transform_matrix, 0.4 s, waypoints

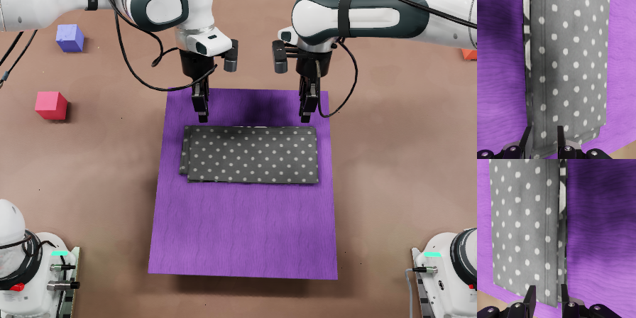R 338 -149 158, -56 4 -83, 83 -1 -56, 29. L 338 104 160, -57 -4 -82, -82 2 57, 28. Camera -96 7 1032, 34 1 -94, 0 -100 -1
right matrix: 0.030 0.830 -0.557 0.338 0.999 -0.006 0.045 -0.149 0.034 -0.558 -0.829 0.158; gripper: 0.029
left matrix: 0.002 -0.824 -0.566 0.338 -0.999 0.023 -0.037 0.104 0.043 0.566 -0.823 0.160; gripper: 0.028

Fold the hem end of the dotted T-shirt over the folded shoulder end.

right matrix: 0.030 0.868 -0.496 0.328 0.998 0.005 0.070 -0.162 0.063 -0.497 -0.865 0.222; gripper: 0.038
left matrix: 0.023 -0.866 -0.499 0.329 -0.998 0.009 -0.063 0.118 0.059 0.500 -0.864 0.223; gripper: 0.038
